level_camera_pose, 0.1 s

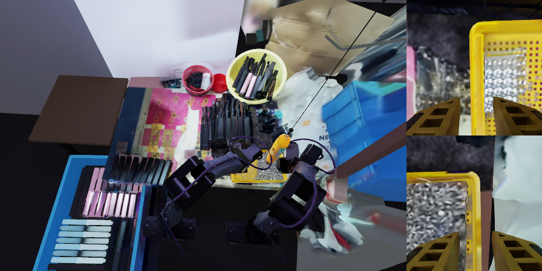R 372 959 367, -2 88 48, 100 1 2, 28. L 132 958 355, -2 94 33, 100 1 1, 29. Camera 1003, 0 88 47, 100 0 0
R593740342498588548600501502028 L533739339498594533600501501029

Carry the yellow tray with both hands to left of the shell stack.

R593741341498588548600501502028 L533741340499594534600500501028
